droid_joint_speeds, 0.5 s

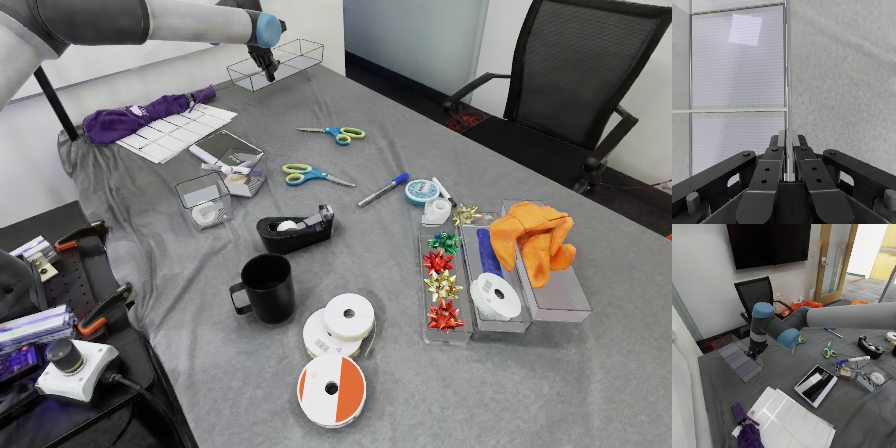R joints -161 -27 46 -125 -84 9, 813 447 92, 23 18 -96, 20 -97 -14, 3. Camera 265 -725 609, 40 62 -68, 81 -58 -5

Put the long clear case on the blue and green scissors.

[0.00, 0.00, 0.00, 0.00, 0.00, 0.00, 1.00]
